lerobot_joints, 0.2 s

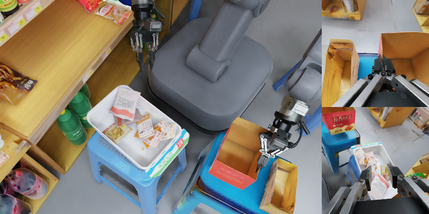R joints -77 68 9 124 -37 -30 -45, 367 0 249, 53 54 -66, 85 -33 41, 36. L joints 96 -55 -38 -100 -42 12 -9, 381 464 133, 78 15 -61, 21 -98 2, 2. Camera 762 372 960, -38 -30 -88, -64 77 2
{"right_j1.pos": -76.7, "right_j2.pos": 68.2, "right_j3.pos": 8.6, "right_j4.pos": 124.3, "right_j5.pos": -36.7, "right_j6.pos": -29.9, "right_j7.pos": -44.5, "right_grip.pos": 40, "left_j1.pos": 96.1, "left_j2.pos": -54.8, "left_j3.pos": -38.0, "left_j4.pos": -100.2, "left_j5.pos": -41.7, "left_j6.pos": 12.1, "left_j7.pos": -8.7, "left_grip.pos": 2}

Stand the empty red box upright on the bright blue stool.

{"right_j1.pos": -80.6, "right_j2.pos": 68.5, "right_j3.pos": 12.2, "right_j4.pos": 124.7, "right_j5.pos": -34.8, "right_j6.pos": -29.4, "right_j7.pos": -42.6, "right_grip.pos": 40, "left_j1.pos": 93.8, "left_j2.pos": -53.9, "left_j3.pos": -37.7, "left_j4.pos": -98.1, "left_j5.pos": -42.2, "left_j6.pos": 14.3, "left_j7.pos": -8.7, "left_grip.pos": 0}
